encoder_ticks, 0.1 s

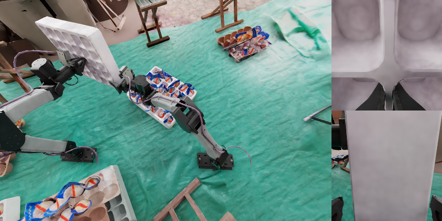R joints 51 142 106 41 -14 7, 401 170 235, 41 91 9, 91 -40 -9, 88. L joints 4 89 55 27 28 -3, 474 348 291, 90 -42 -11, -41 -91 11, 6. Camera -20 -137 788, 38 4 -92, 5 -100 -2
2632,3660,3254,2516,1884,2123,88,2088,3056,2669,2351,2369,2011,6

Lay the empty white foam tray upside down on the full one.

2632,3664,3254,2497,1889,2124,89,2088,3056,2669,2351,2369,2011,0
